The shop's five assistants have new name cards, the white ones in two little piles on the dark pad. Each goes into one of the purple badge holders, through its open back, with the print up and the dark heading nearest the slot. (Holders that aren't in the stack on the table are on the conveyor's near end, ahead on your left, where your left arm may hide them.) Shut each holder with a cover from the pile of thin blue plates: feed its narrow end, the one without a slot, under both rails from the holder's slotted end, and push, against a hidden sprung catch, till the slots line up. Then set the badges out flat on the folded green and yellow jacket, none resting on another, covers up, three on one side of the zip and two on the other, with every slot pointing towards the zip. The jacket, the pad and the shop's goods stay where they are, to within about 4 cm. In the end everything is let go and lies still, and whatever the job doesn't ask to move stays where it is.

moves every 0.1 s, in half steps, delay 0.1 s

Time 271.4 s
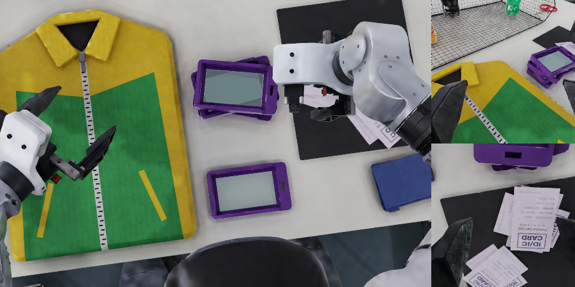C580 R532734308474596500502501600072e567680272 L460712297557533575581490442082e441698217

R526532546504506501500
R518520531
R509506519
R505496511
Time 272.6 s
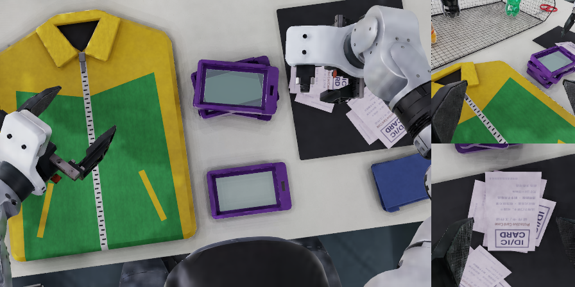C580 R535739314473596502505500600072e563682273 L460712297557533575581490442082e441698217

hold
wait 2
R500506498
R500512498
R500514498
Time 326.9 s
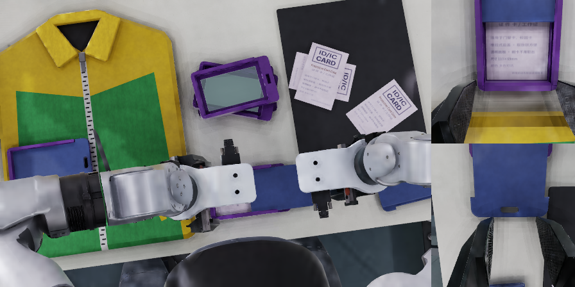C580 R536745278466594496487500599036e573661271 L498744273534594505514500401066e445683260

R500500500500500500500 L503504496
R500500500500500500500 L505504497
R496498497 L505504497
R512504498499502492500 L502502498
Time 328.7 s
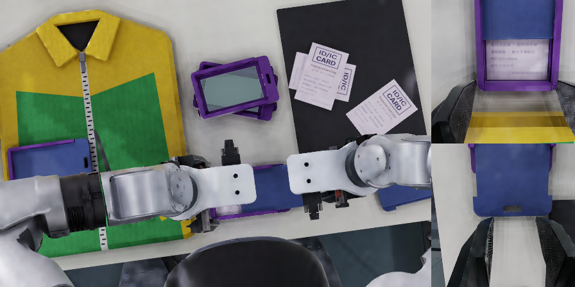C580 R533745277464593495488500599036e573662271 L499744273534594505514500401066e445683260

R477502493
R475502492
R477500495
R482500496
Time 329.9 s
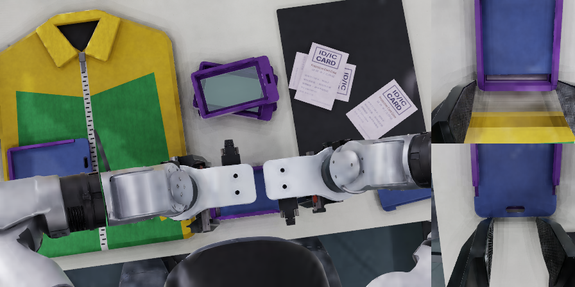C580 R526746276464593495487500599036e569665274 L499744273534594505514500401066e445683260

R490496499
R490496499
R490498499
R492498499
R494498499
hold
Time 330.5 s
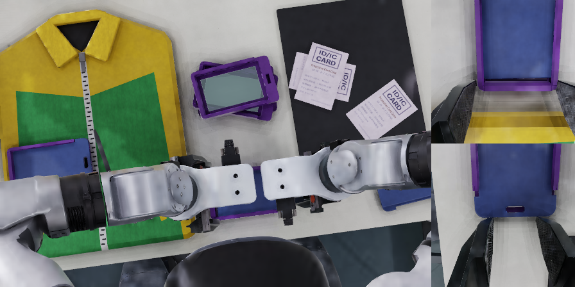C580 R525745275464593495487500599036e569665275 L499744273534594505514500401066e445683260

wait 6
R496500499
R490498499499500504500
R492498499
R492498501
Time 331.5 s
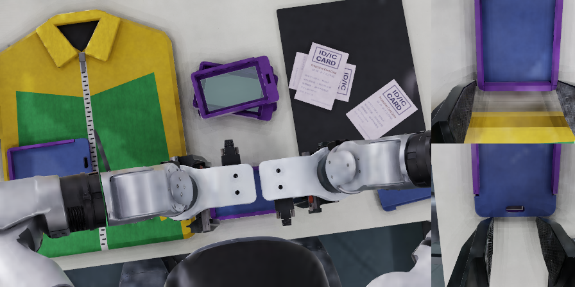C580 R525745275463593495487500599036e569665275 L499744273534594505514500401066e445683260

R492498501
R492498499
R492498499
R492498499
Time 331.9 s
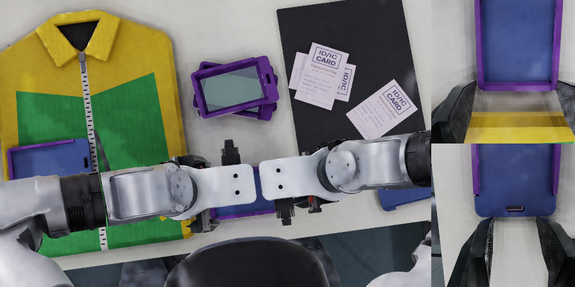C580 R524745275463593495487500599036e569665275 L499744273534594505514500401066e445683260

R492498499
R494498499
R506488501
R518478502
R516482502
R516498498
R517506496499500494500 L500486498
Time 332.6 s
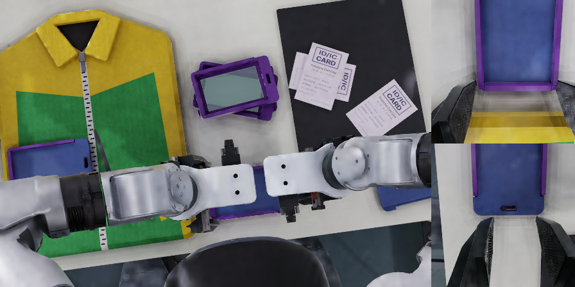C580 R524742276459591496487499599036e571663273 L499744273534594505514500401066e445683260

R514506498499500494500 L500470498
R514506498499500494500 L500454500
R514506498499500494500 L501448504
R514504500 L464456495
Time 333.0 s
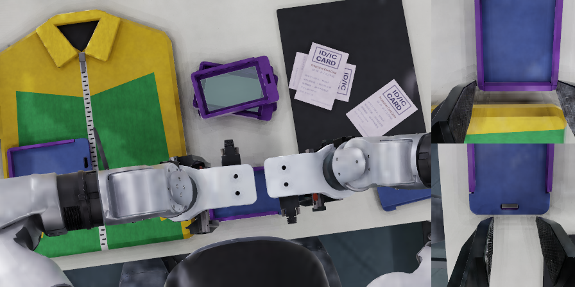C580 R525742276460591495487500599036e571663273 L498740272533594504513500401066e444681260

R510502501 L429464488
R501490508 L394478481
R496476514 L389486472501504494490
R477466537501496494517 L379492469501506494490
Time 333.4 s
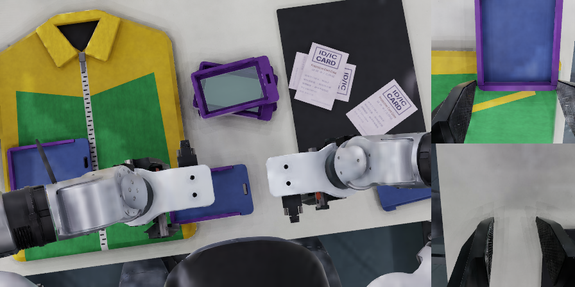C580 R526741277462592495486500599036e570662274 L482735270531595505517500402066e434672252

R462462557499494492517 L379494467501508494490
R456470567499494492518 L375496470503508494490
R462476567501496492510 L371498472503506496490
R458484573501494492513 L374498474503506496490
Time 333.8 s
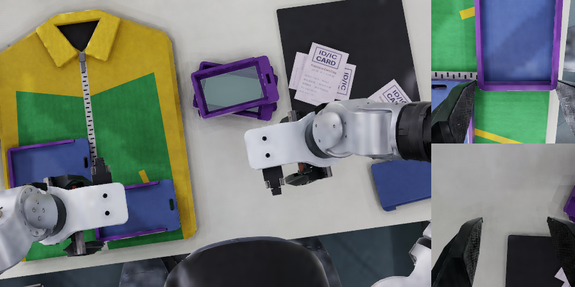C580 R520736285467594493481501598058e564659278 L458735264533594505517499402066e426660234

R452486582503494492509 L376496477
R447490593505494493513 L407500485
R445488603507494491510 L435504491
R451486592507494495509 L468502496
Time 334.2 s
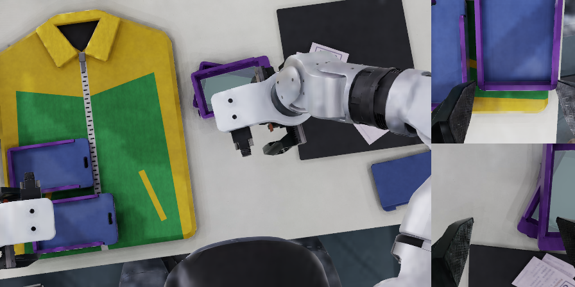C580 R512735297474596490475503597075e553660283 L440735261535594505514500401066e426657229

R465484580506498497505e447524507 L484500498
R483486552506502499500 L490498499
R490488529 L488498498
R496490514 L490498499
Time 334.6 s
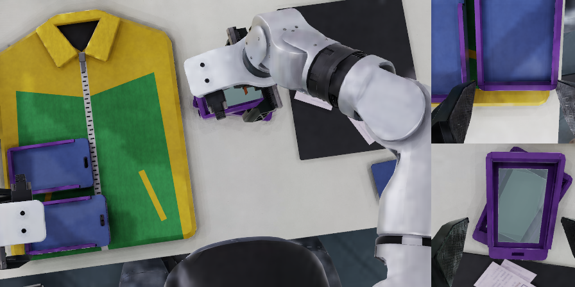C580 R506735307477597491472502596081e543664285 L439736261536593505514500401066e426657229

R495492509 L490500499
R493492509 L492500499
R493492509 L494500499
R495494507
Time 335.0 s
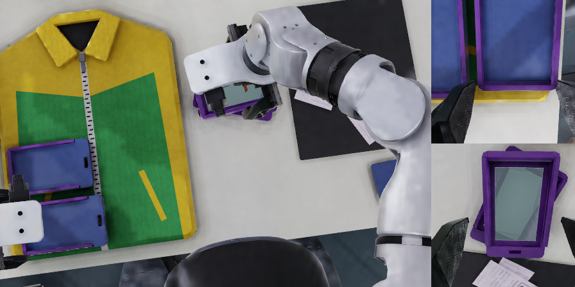C580 R506734308477597492473502596081e543664285 L438736261535594505514500401066e426657229

R497494506
R497496504
hold
hold
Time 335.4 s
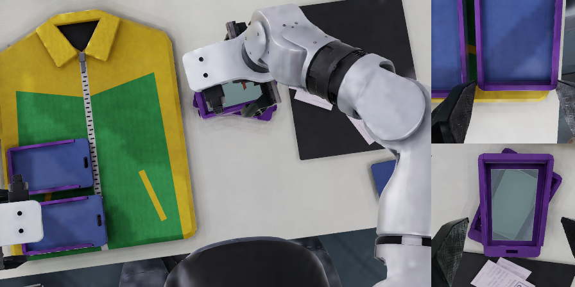C580 R506734309477597492473501596081e543664285 L437736261535594505514500401066e426657229

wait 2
R500510500500500502500 L492502499
R498518500501500504500 L488506498
R500522500 L488508498
R500518500499502504500 L496506501
R500516500 L498508502
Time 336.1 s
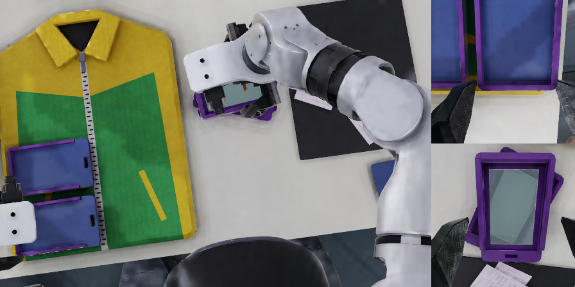C580 R505736309475597493473500596081e543666284 L435736260534594506515500401066e426658229

R500518498 L498512500
R500516498 L498512500
R502510498500500500471 L500512500
R502506498500500500471 L502512502
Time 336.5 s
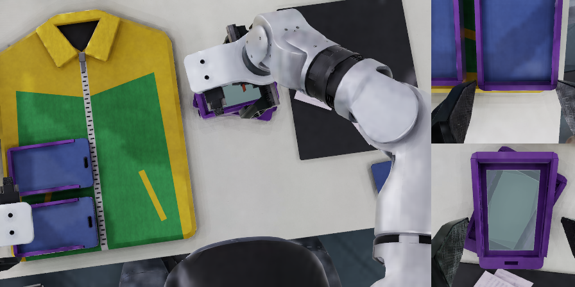C580 R505738309474596493474500596075e542667284 L434738260534594505515500401066e425659230

R503506496500500500483 L504510503
R503506496500500500486 L502506500
R503506496500500500486 L502502500500502498514
R503506496498500500486 L504502501500502498506
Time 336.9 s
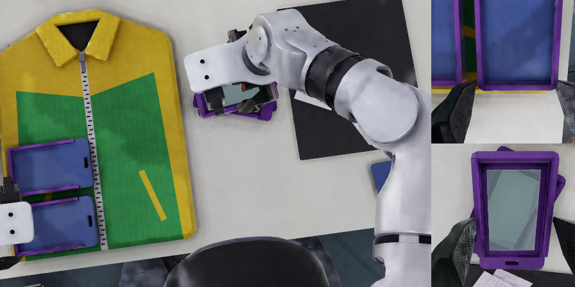C580 R505738309474596493474499596067e542667284 L434739260535594505515500401068e425660230

R503506496 L504502501
R503506496 L504502499
R503506496
R503504496
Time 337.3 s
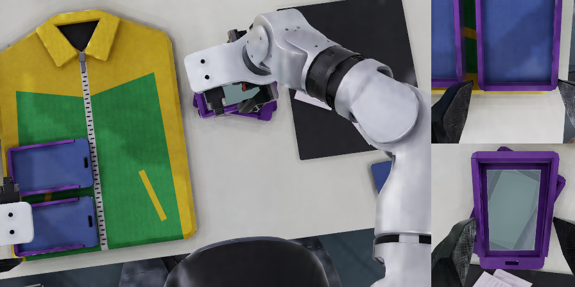C580 R505738309473596493473499596067e543667284 L434739260535593505515500401072e425660230

R503504496
R503504496
R503504496
R503506496
R503506496
R503504496
R503504496
R503504496
R503504496
R503490496 L500480502
R503472496 L500458500
R506476469498504498490 L523460511500502500500
R506484442500508500490 L546476521502504500500
R506496396500510500490 L578486531500506500505
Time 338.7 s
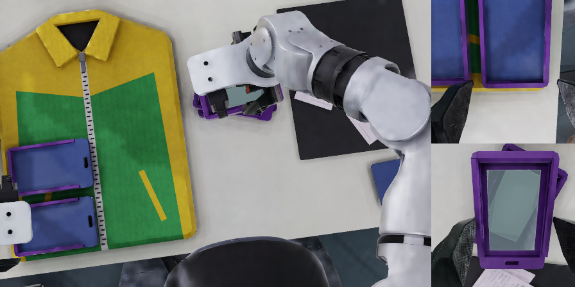C580 R507736307475597494475499597067e545665284 L436734261535593505513500401072e426657229

R508498370500512500490 L592486537500508502505
R508500374498510498490 L599484540500508502506
R506502388496506499490 L598486538500508502500
R507512406498506500490e519536491 L575486529500506502500
